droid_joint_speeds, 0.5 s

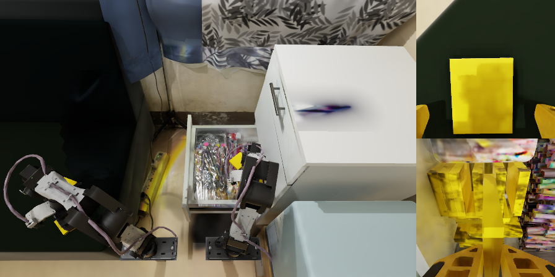R joints -15 107 51 -32 9 -105, 282 -262 300, 1 -16 -99, 100 0 1, 12. L joints 62 91 72 -67 -19 -74, 90 444 463, -25 22 -94, 68 73 -2, 90. Camera -117 -44 1299, 54 -2 -84, 0 -100 2

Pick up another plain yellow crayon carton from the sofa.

[-0.01, 0.06, -0.03, 0.09, 0.00, -0.01, 1.00, 0.00, 0.00, 0.00, 0.00, 0.00, 0.00, 0.04]
